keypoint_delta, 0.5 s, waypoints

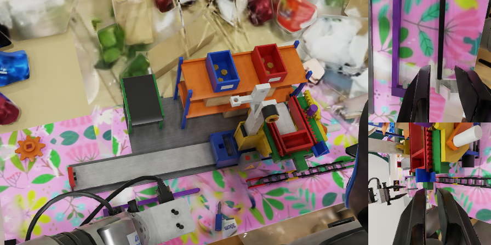R 334 604 266, -86 45 24, 48 87 12, 10. L 1 686 140, 17 96 20, 36 13 -92, 25. Camera 715, 9 89 45, 100 -10 0

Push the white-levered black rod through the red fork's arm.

R500500500498496499502504501 L503513503503501496500500505
